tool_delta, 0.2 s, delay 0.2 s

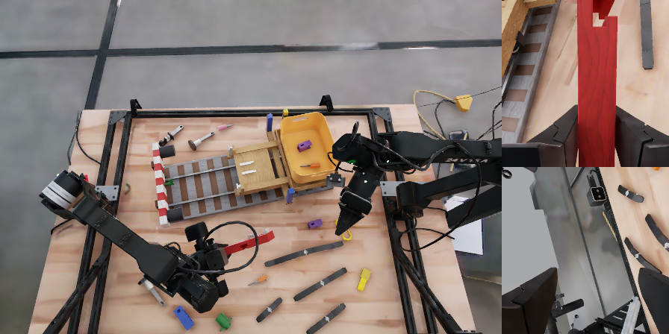R 195 762 202, -43 50 -75, 26 87 43, 57. L -81 900 178, 57 69 45, 34 30 -89, 20. Camera 1017, -1 90 43, 100 1 0

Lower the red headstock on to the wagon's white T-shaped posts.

R500500500500500500501 L508496492500500500480
